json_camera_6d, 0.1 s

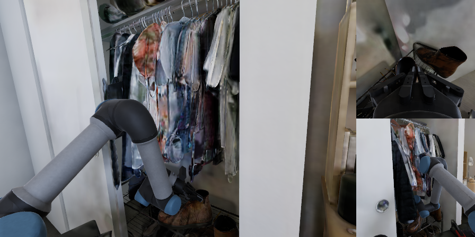R 104 402 865, 83 56 8, -3 19 -98, 7. Camera 496, -6 -98 -18
{"arm": {"position": [0.104, 0.402, 0.865], "rotation": [0.562, -0.809, -0.170, -0.028, 0.186, -0.982], "gripper": 0.007}}

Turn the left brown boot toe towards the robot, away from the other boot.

{"arm": {"position": [0.105, 0.404, 0.877], "rotation": [0.565, -0.819, -0.096, 0.091, 0.178, -0.980], "gripper": 0.000}}
